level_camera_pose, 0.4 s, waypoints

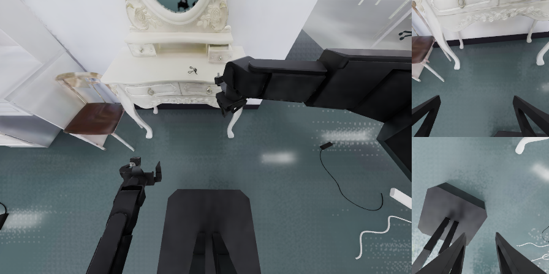R 92 355 314, 0 100 0, 88 0 48, 40. L -260 506 149, -12 52 84, 99 16 4, 99. Base. Camera 466, 0 87 49, 100 0 0
R523589329500600500588500548040 L435626287488552584599516504099 B500500500

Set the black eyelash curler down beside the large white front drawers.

L435626287488552585599516504099 B519506500
